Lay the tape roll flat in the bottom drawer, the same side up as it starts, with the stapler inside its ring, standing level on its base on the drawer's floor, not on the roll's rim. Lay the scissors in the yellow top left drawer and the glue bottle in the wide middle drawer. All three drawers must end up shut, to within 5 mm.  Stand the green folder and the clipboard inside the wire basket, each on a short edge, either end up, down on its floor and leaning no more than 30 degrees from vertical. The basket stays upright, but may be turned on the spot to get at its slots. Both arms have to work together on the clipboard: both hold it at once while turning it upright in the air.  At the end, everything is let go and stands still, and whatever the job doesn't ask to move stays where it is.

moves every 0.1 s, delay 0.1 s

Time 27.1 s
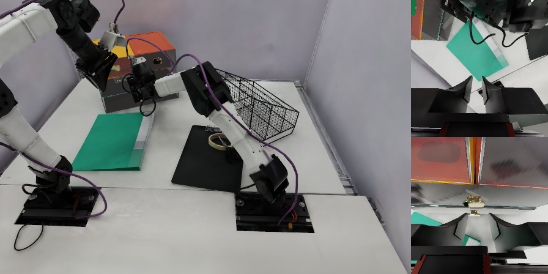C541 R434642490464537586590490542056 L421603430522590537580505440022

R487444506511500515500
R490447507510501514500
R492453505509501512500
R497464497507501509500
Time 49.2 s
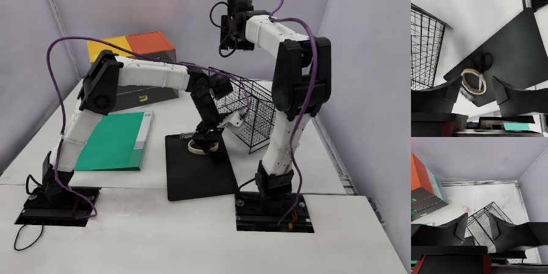C541 R526586473505540592600499495056 L508649410537591484453504412078

L502494489499507506500
L502495488498507506500
L500495488498506505500
L497494490498504503500
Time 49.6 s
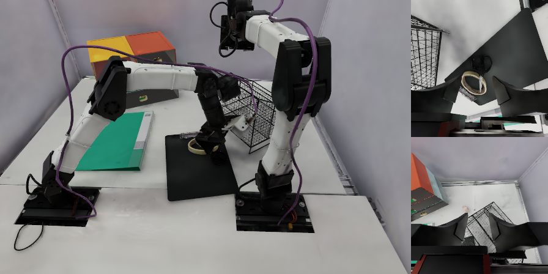C541 R526586473505540592600499495056 L510649408531594483448502415080

L495493492497503502500
L497491495498502500500
L499491496498502499500
L500491496498502498500
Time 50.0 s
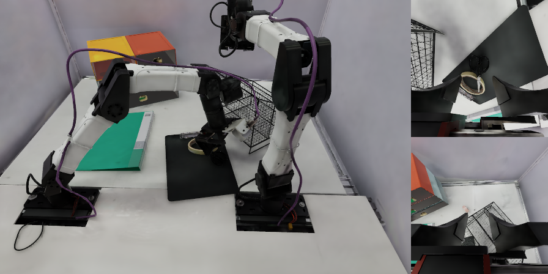C541 R526586473505540592600499495056 L509650407527595482447500415080

L500491496497502498500
L501491496498502498500
L502492496498502498500
L502493497498501498500
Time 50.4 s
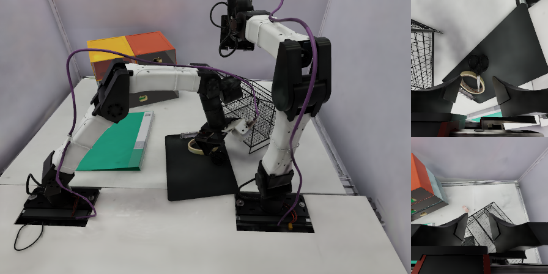C541 R526586473505540592600499495056 L508649407527595482446499416080

L501495497498501498500
L501496498
L501497499
L500497500
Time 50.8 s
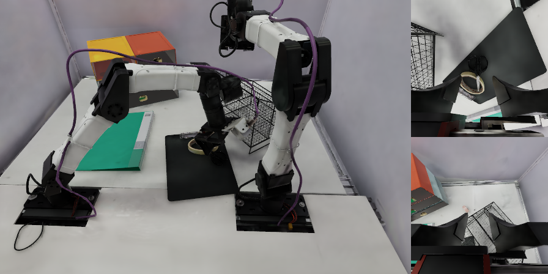C541 R526586473505540592600499495056 L509648406527594480445498416080

L500497501
L500497501
L500497501
L500497501
L500498501
L500498501
L500498501
L500498501
hold
